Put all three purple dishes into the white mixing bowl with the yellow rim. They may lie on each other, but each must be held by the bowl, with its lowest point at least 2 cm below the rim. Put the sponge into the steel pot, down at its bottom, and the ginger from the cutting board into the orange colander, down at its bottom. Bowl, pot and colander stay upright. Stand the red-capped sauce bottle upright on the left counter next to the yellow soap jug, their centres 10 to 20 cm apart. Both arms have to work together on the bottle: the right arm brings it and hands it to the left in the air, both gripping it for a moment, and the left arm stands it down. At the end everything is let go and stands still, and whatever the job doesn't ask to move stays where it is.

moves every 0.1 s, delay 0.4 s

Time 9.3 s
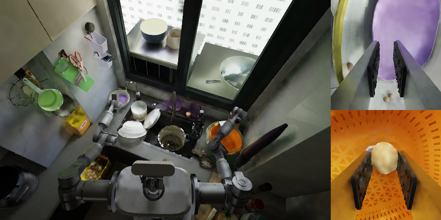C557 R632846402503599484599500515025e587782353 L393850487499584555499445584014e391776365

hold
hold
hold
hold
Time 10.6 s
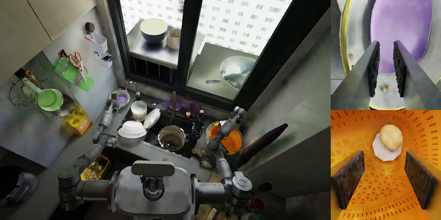C557 R632838399502599484599500514042e585781354 L393843485499583555499445583014e391780362

R479460452488495478500e473521482 L501462487
R477475445486493476500 L501471491
R477486441486491477500 L500480494e494499501
R481499438486489479500 L500490497e493500500
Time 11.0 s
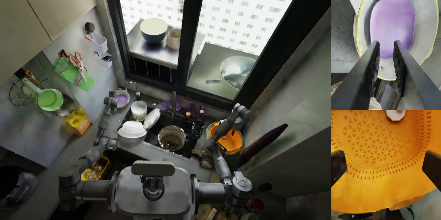C557 R627816386514596477598489516084e578783351 L393828478499584555499445584014e391783360

R485508436486489481500e468543438 L499498499
R492516435486490484500e474541431
R497520435486490486500
R505522436485491489500
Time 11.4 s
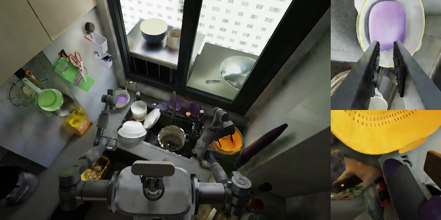C557 R618808362549579462586463534086e566797336 L393819476499583555499445583014e391783360

R510524438484492492500
R516525439483493494500
R521525440482494496500e522520433
R527524442479497499500e527514444
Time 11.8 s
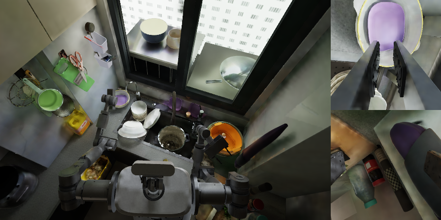C557 R615816335569558457571456555086e560813308 L393819476499584555499445584014e390783360

R532523445477499502500
R533521450478501503500 Le494501499
R531520454480501504500 Le493501499
R523514467485501503500
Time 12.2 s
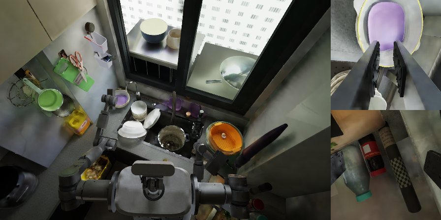C557 R623826310575541449564470570086e565822282 L393819476499584555499445584014e390783360

R516509478490501502500
R508505489495500501500
R502501497
hold
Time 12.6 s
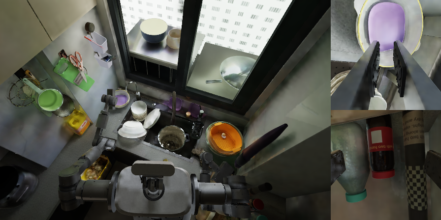C557 R634834293573531439566492575086e572824268 L393819475499584555499445584014e389783360

hold
hold
hold
R507502494500500500492
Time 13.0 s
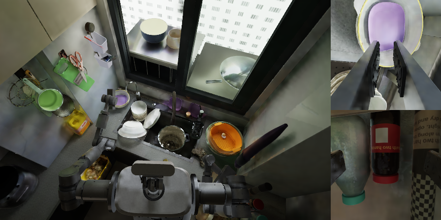C557 R637836288572528436567498574086e575824264 L393819475499584555499445584014e389783360

R515504487500500500492
R522506482
R526507479
R527506478
R526506479
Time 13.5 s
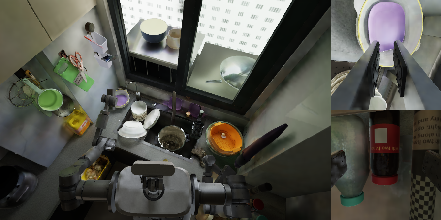C557 R640836286572528437566499575080e577823261 L393819475499584555499445584014e389783360

R521506483
R517504486
R516504486
R516504486
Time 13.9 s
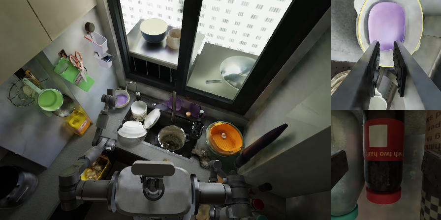C557 R649839278572528437566499575080e582823253 L393819475499584555499445584014e389783360

R515504488
R513503489
R507502494500500500476
R502500498500500500476
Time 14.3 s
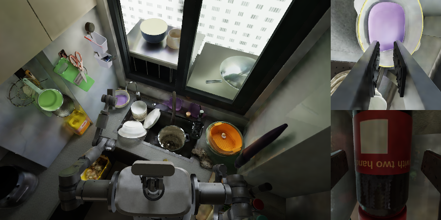C557 R656841272572528437566499575080e586821247 L393819475499584555499445584014e389783360

R501500500500500500489
R500500500500500500489
R500500500500500500489
hold
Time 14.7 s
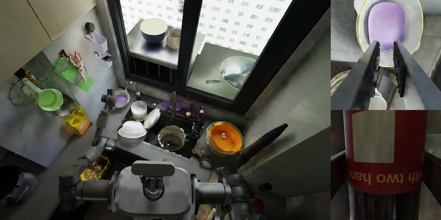C557 R660842268572528437566499575067e589820243 L393819475499584555499445584014e389783360

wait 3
R498489501
R495477502
R485471507500497499490
R476470512500493499490
R460474520500488499490
R449477526500483498490
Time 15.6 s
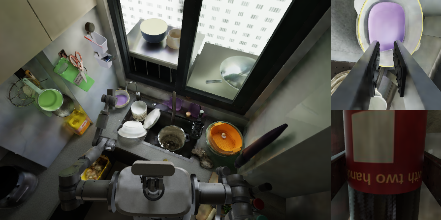C557 R660839268572528436566499575067e588820244 L393819475499584555499445584014e389783360

R446482532500479498490
R446486535500476499490
R446490538499473500490 L509497494503503498540
R447492539498471501490 L518495488506506497540
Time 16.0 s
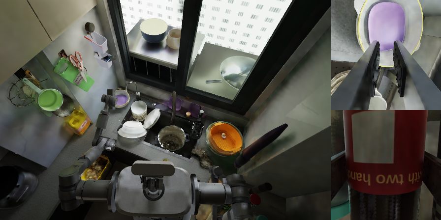C557 R647827276581526447555498583067e582820242 L393819475499584555499445584014e389783360

R448495541499470501490 L530496477509511495540
R448497542499469501490 L539493470512516493540
R448499543499469501490 L543492463510520491527
R448500543500469501490 L545489459508524490506
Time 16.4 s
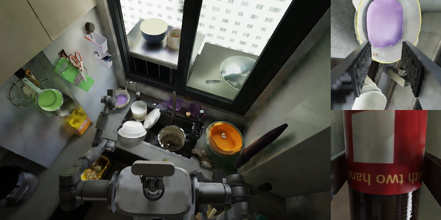C557 R625822292595525480521498598067e570817236 L395818474502582558501442582043e388787357

R448501543500469501490 L544487457504526490500
R448502543500469501490 L542486456501526491500
R448502542500470501490 L542483456498525493500
R448502541500471500490 L541483456495524495500
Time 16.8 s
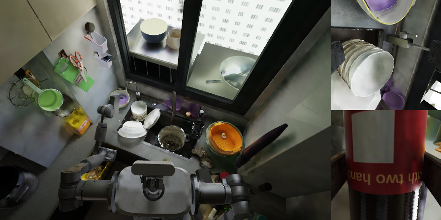C557 R602821311593527524475500597067e568814228 L413813461528570565514430570094e387800345

R446502541501472500490 L541481457492522497500
R445502540501473500490 L541480457489521499500
R445501539501474500490e512507513 L541481457486518501500
R445501537501475500490e510508516 L542481457484516503500e526474529
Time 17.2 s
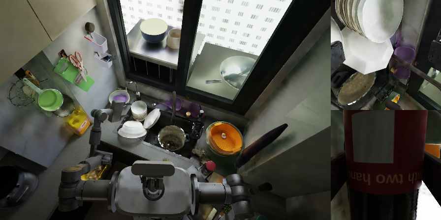C557 R577823333569529566431499573066e576815227 L432807438561566544532428562094e381801343

R444500535501477500490 L543482457481514506500e534470529
R443499535501478500490 L544482457479511508500
R442500534501479500490 L543486457479507510500
R441500533501480500490 L544490457478504513500
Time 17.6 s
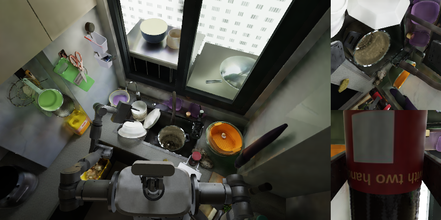C557 R553824350539528588409498541066e582818234 L449799419568572512551442564094e386792352

R440499532501481499490 L541497460480500514500
R440498531501481500490 L537501464483498514500e527481508
R439498529500482500490 L526503474488498511500e511485507
R439498527500484500490 L517501483493499507500
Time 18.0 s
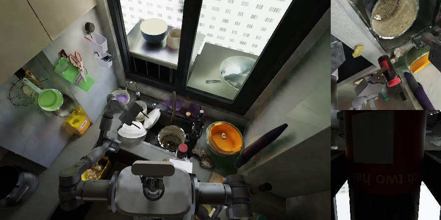C557 R529824364509528596401498510066e584823246 L467794400555581479564475573094e401780361

R442498525500486501490 L508501492496499503500
R447498523500487500490 L503500498e488494506
R461498516500490500490 Le481494508
R473498511501493501490
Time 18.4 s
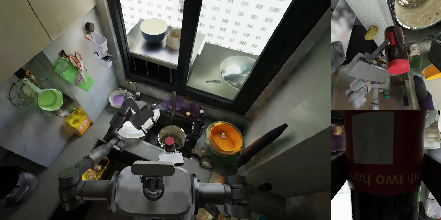C557 R504825377485528595401499484066e582826264 L478795388542584466564500577094e409774364

R487499506501497500490
R497498502
hold
hold
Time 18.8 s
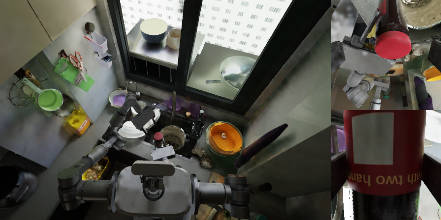C557 R488825384471528592404499471066e578826276 L479795387542584465564501577094e408772366

hold
hold
hold
L504507498
L508515496
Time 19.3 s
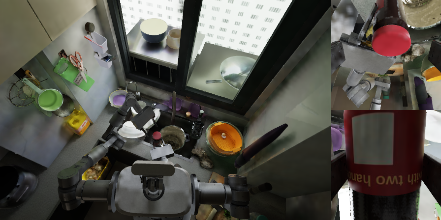C557 R486824385470528591405499469066e578826278 L479795387542584465564501577094e407772365

L513524494
L516529493e494510496
L514527493e490507498
L509522495
L508518495
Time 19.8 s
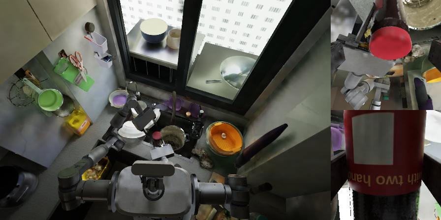C557 R486824385470528591405499469066e578826278 L481799386542584465563501577094e407774365

L507517495
L506515495e492502501
L506513495e489500502
L501508498500500501461
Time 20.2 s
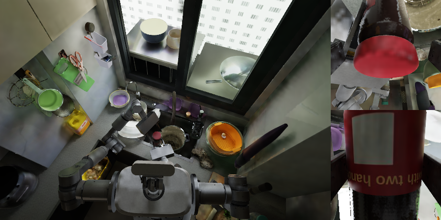C557 R486824385470528591405499469066e578826278 L487809384542584465563501577094e406778363

L500502500500500500461
L500500500500500500480
L500500500500500500488
L500500500500500500489
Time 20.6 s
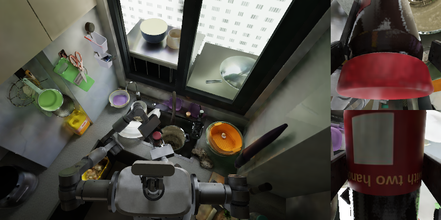C557 R486824385470528591405499469066e578826278 L489815382541584465564501577076e404779362

L500500500500500500489
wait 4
R500500500500500500527
R500500500500500500527
R500501500500500500513
hold
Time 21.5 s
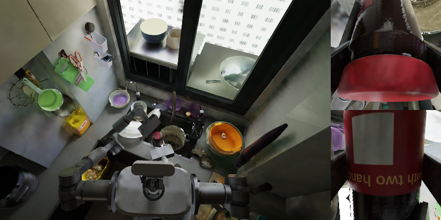C557 R486824385470528591405499469066e578826278 L489815382541584465564501577067e404779362

hold
hold
R504497491
R507494481
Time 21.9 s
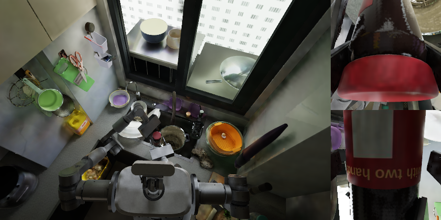C557 R486824385470527591405499469093e578826278 L489816382541584465564502577067e404779362

R519490475497504504460
R530487474496507508460 Le491494505
R540487491494513514476 L492494502e484492507
R548487508491518518493 L482488505500498500490
R548488522491519520500 L470478507499497499490
R545490530492519521500 L460472508498497499490
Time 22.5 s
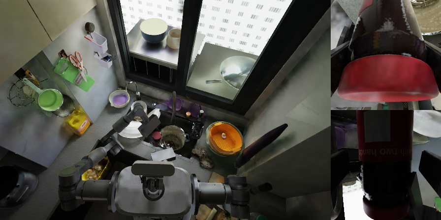C557 R490820376471527592404495472066e579826271 L489815382541584465564501577067e403779363

R543491537492519521500e476497507 L452470508498496500490
R541492541492518521500e473496516 L448469507498495500490
R539492544492518521500 L443476503499494500490
R539492546492519522500 L440482500499493501490
